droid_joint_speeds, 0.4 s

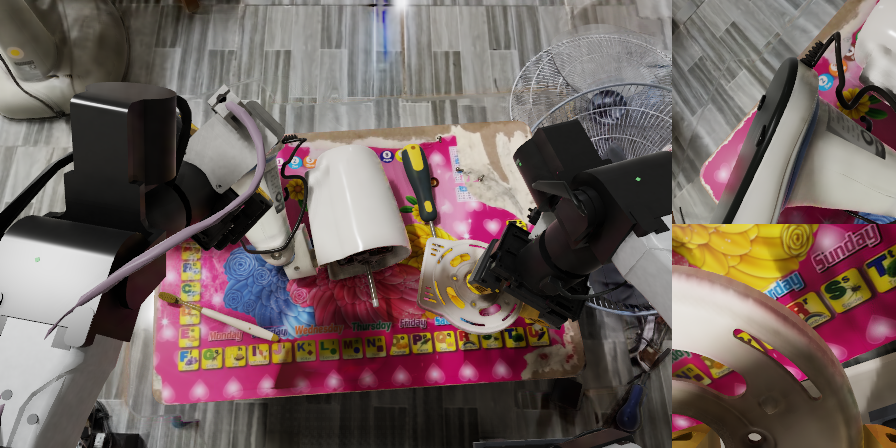R joints 13 83 68 -80 -10 46, 207 -160 142, -13 15 -98, -55 -83 -6, 46. L joints -13 72 72 -48 5 36, 334 153 258, 64 -22 -74, -64 -69 -34, 72. Camera 97 46 739, 33 -1 -94, -4 -100 0

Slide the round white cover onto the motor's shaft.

[-0.47, 0.59, 0.50, -0.21, -0.16, -0.72, 0.99, -0.52, -0.08, -0.49, 0.74, -0.06, 0.63, 0.33]
